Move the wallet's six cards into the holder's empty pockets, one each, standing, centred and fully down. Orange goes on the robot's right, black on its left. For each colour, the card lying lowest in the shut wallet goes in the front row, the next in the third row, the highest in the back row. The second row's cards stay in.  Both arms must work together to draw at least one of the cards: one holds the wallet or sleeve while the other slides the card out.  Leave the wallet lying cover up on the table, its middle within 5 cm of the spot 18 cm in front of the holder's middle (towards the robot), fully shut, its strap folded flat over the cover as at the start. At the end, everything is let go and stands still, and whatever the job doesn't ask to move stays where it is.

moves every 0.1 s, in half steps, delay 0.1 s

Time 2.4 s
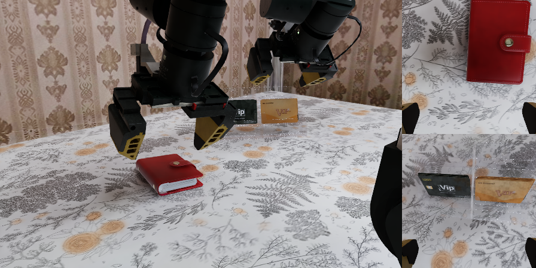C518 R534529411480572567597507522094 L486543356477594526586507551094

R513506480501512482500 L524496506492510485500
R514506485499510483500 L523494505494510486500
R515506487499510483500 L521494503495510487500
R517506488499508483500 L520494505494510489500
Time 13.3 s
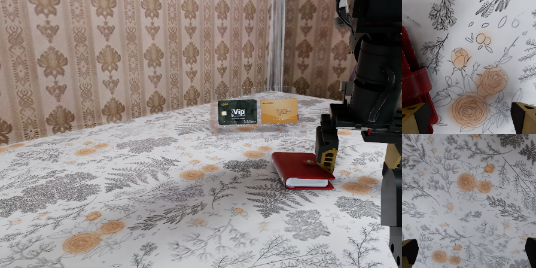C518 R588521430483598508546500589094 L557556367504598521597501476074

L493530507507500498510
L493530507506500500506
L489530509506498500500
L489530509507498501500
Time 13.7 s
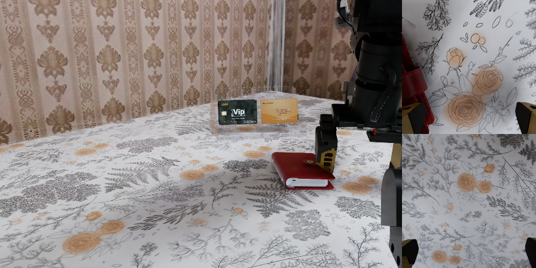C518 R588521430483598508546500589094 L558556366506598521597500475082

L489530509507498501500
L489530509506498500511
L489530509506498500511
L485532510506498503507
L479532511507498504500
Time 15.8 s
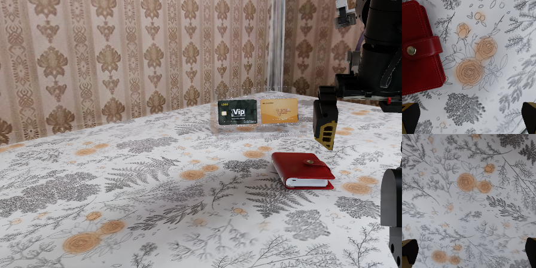C518 R588521430483598508546500589094 L555543360505598522597500477093

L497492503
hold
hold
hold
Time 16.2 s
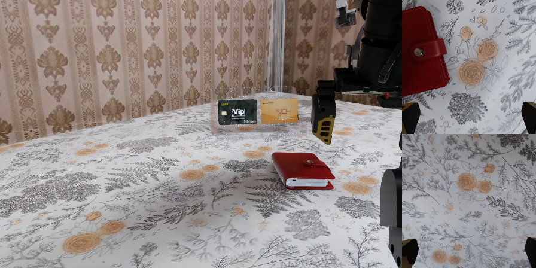C518 R588521430483598508546500589094 L554542360505597524597501476093

L475512509500490500500
L448524520500478500500
L451524517500480500500
L450536522499480499500
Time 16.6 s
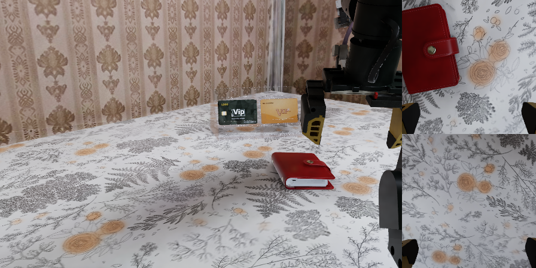C518 R588521430483598508546500589094 L549542361503597524599501483093

L449546526499478499500
L457546523499482499500
L464552521499484499500
L477554522501490499500
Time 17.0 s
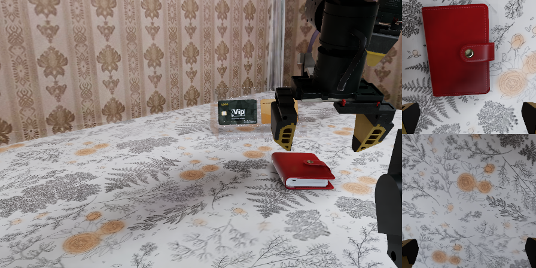C518 R588521430483598508546500589094 L541545364500597524600501494093

L482550519500492500500
L488552516
L498550514
L500552511
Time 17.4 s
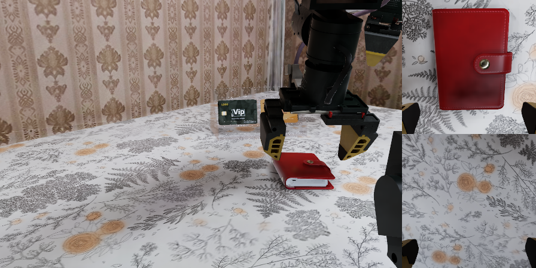C518 R588521430483598508546500589094 L538550367499597524600501499093

L500548508
L500544508
L500540506
L500542503
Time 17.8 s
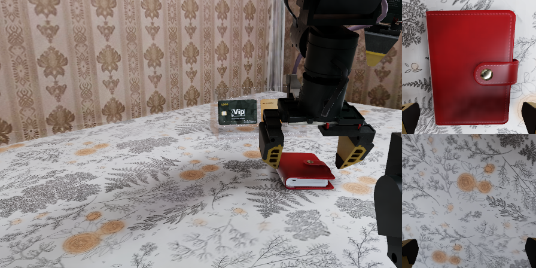C518 R588521430483598508546500589094 L538554368499597524600501499093

L500544500
L500542500
L501536499499498499495
L501528499499498499495
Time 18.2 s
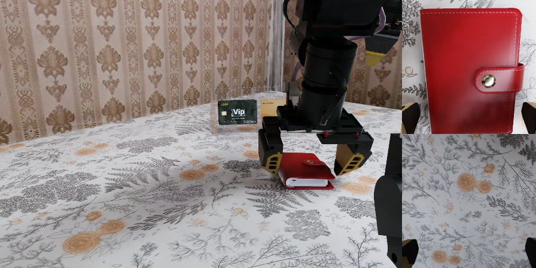C518 R588521430483598508546500589094 L538556368499597524600501499092

L500524497499498499495
L500524497499498499495
L501526496499500499495
L501522496499500499495
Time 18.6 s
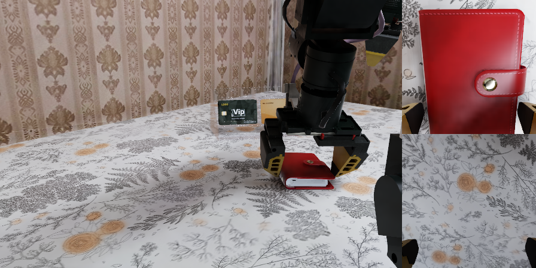C518 R588521430483598508546500589094 L538557369499597525600501499085

L501514499499500499495
L500504503
L500500503
hold
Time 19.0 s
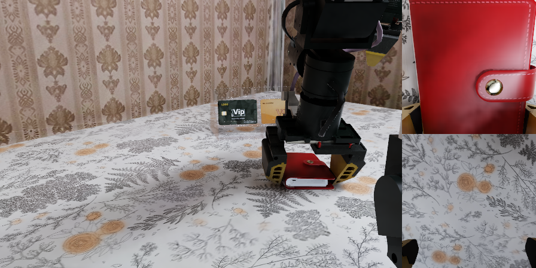C518 R588521430483598508546500589094 L537560368499597524600501499079

hold
hold
L501498499500500500495
L501500499500500500495
L501500499500500500495
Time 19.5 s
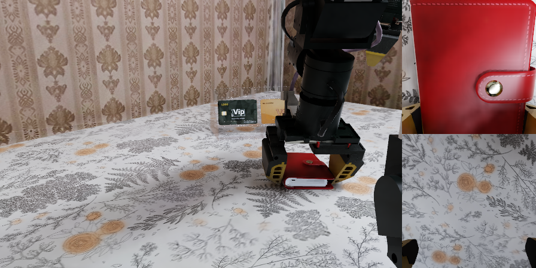C518 R588521430483598508546500589094 L537560368499597524600501499076

L501498499500500500495
L501498499500500500495
L501500499500500500495
L501500499500500500508
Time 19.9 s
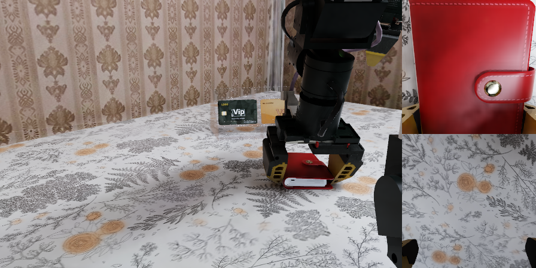C518 R588521430483598508546500589094 L537560368499597524600501499075

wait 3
L507488498
L513476498500504500500
L540476499500514500500
L566476499500522500500
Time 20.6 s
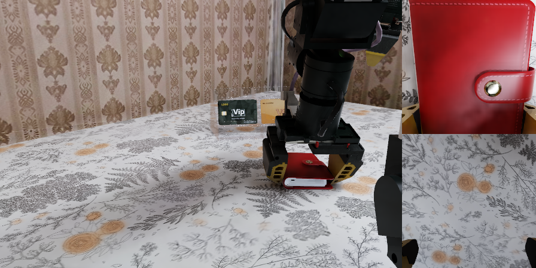C518 R588521430483598508546500589094 L537560368499597524600501499075

L589476501501530499500
L592476504501530499500
L572480507501524499500
L557486509501518499500
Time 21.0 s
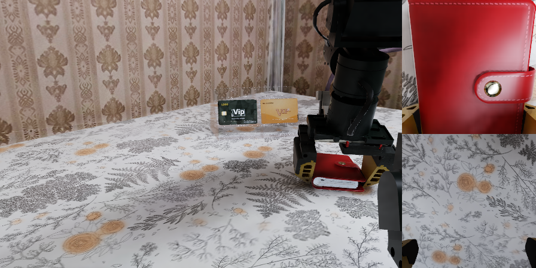C518 R588521430483598508546500589094 L549560366502597523599502484075

L533496512501508499500
L519506509
L510502512
L509498514
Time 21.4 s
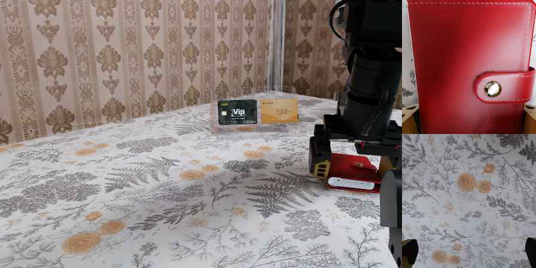C518 R588521430483598508546500589094 L555560366503598522597502476075

L509498514
L509498514
L509498514
L509498514504500498514
L509498514504500498509
L508498512
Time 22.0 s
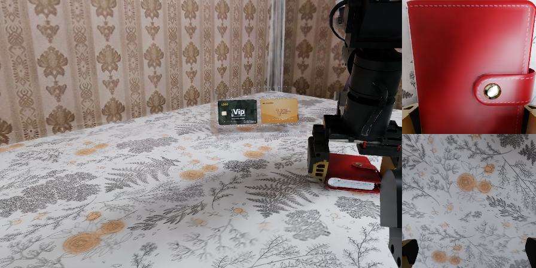C518 R588521430483598508546500589094 L555560366503597522597502476080

L504498504
hold
hold
hold
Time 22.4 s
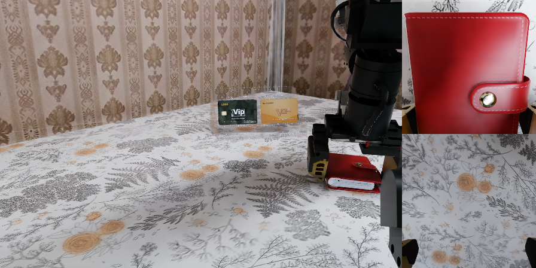C518 R588521430483598508546500589094 L556560368504597523597502476084

L500498500500500500509
L500498500500500500509
L500498500500500500506
hold
hold
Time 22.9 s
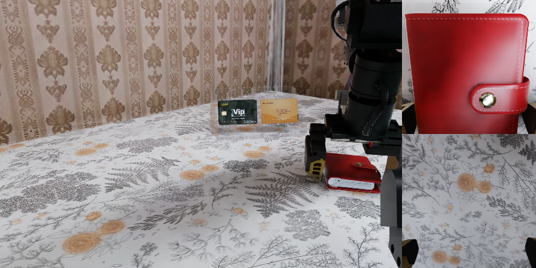C518 R588521430483598508546500589094 L556560368504597524597502477093

hold
L497478494
L497458489
L494436478
L490420466
L487410450
L482408434
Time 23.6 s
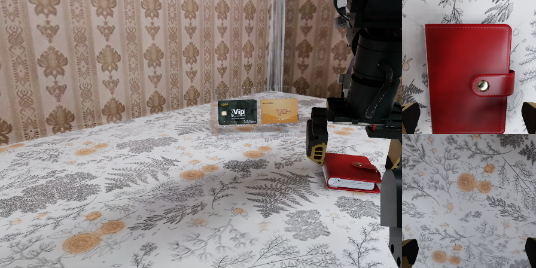C518 R588521430483598508546500589094 L556552368505596527597502477093

L484438441493500502500
L488466454490500502500
L490492466490500502500
L493498475490500502500
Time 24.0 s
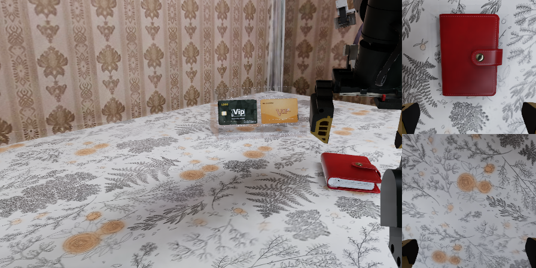C518 R588521430483598508546500589094 L555542363505596527597502477093

L494496480493500502500
L495496485
L497494489
L498494493
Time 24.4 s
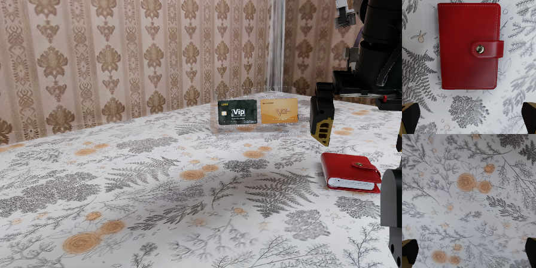C518 R588521430483598508546500589094 L554543361504597524597502477093

L499492499
L499492501
L500494503
hold
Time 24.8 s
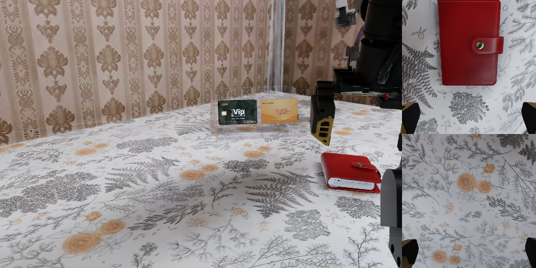C518 R588521430483598508546500589094 L554542360504597523597502477093

hold
hold
L515506516487502488495
L532510533472506477495
L546520545458508466495
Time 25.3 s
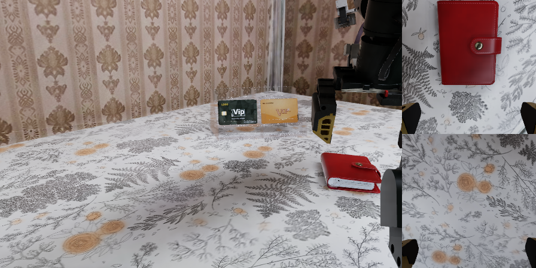C518 R588521430483598508546500589094 L555541361506597522597499477090

L552534541450510462495
L550540519448512462495
L548540507452512464495
L535544492462510473500
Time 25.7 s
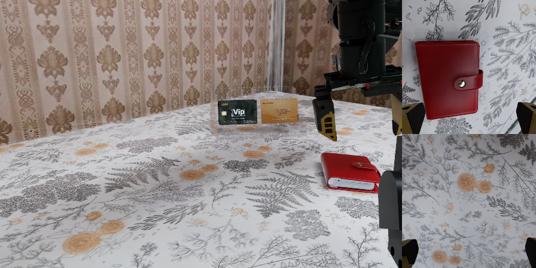C518 R588521430483598508546500589094 L561543373522598505595480477083

L522548479472508480500
L512546473478506488500
L508544477484504491500
L505548477486504495500
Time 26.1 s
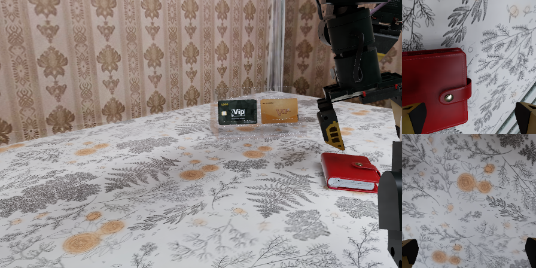C518 R588521430483598508546500589094 L564546374529596496593471476081

L503552479486504495500
L502550480487504496500
L502546483488502495500
L502540483490502496500
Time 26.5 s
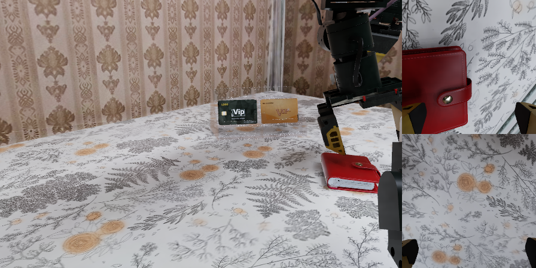C518 R588521430483598508546500589094 L564548373529595494592470476081

L502538483490502496500
L502538483490502496500
L502538483490502496500
L502532486490502496500
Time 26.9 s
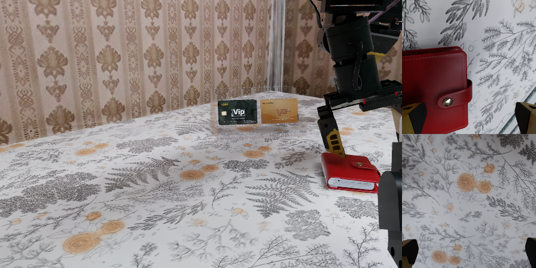C518 R588521430483598508546500589094 L564550372530595493592470477081

L501518493494502497500
L501506499
L501508499
L503508497
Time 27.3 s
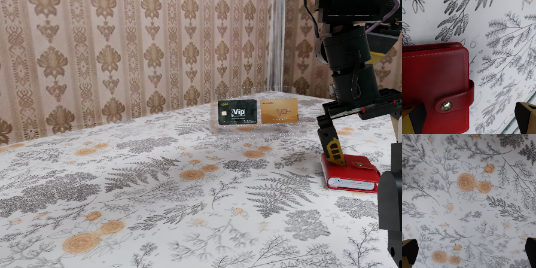C518 R588521430483598508546500589094 L564552371531595491592468477081

L503506497
L501502496
L504498496
L511498494
L520498494
L524498492
L531498490
L538494489
L542488487
L553484484
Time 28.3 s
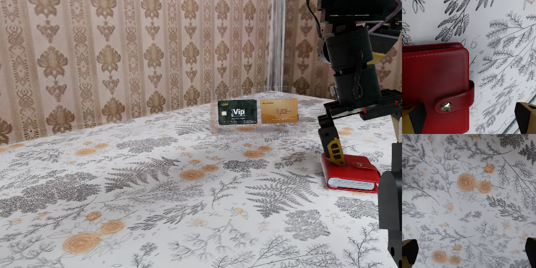C518 R588521430483598508546500589094 L565552371529595491593470477081

L557480482
L552480485502496507500
L552480485503494514500
L560484485505496518500
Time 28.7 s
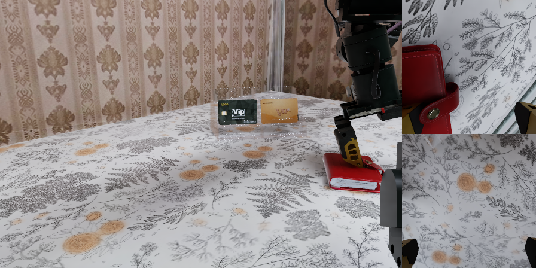C518 R588521430483598508546500589094 L572552369528595490592470475081

L558486488508496521500
L545496495511492524500
L533504506514490526500
L526514513515488525500
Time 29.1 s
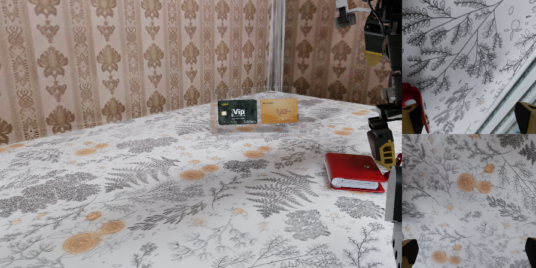C518 R588521430483598508546500589094 L582553364521597489593477472081

L522522515515490525500
L508496518518490533500
L497468521520492543500
L467442521523492552500
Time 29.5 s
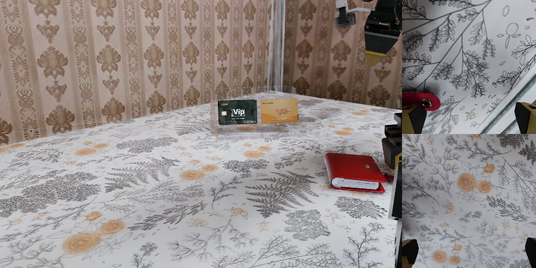C518 R588521430483598508546500589094 L586557363510599492595488472081

L438430514523492560500
L391440494521492569500
L362440484521492574500
L348434482525494575500
